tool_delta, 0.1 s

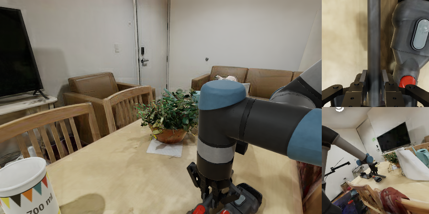R 127 364 286, 7 100 6, 74 -1 -67, 16. Camera 411, 0 37 93, 100 0 0

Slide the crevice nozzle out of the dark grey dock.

R507499497500504500485
